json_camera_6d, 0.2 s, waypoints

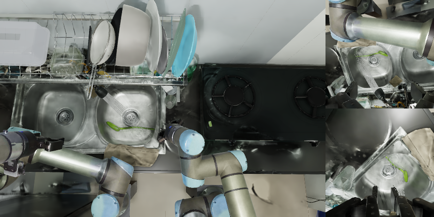R 9 87 1071, -29 -8 95, -73 66 -17, 25. L -382 102 824, 16 0 99, -97 -18 16, 87. Camera 1295, 2 -23 -97
{"right": {"position": [0.009, 0.087, 1.071], "rotation": [0.613, 0.749, 0.251, -0.734, 0.658, -0.169], "gripper": 0.025}, "left": {"position": [-0.382, 0.102, 0.824], "rotation": [-0.182, 0.983, 0.028, -0.970, -0.184, 0.160], "gripper": 0.087}}

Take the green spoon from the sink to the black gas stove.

{"right": {"position": [-0.061, 0.086, 1.101], "rotation": [0.698, 0.667, 0.261, -0.640, 0.744, -0.190], "gripper": 0.025}, "left": {"position": [-0.397, 0.100, 0.828], "rotation": [-0.185, 0.983, 0.020, -0.970, -0.186, 0.159], "gripper": 0.087}}
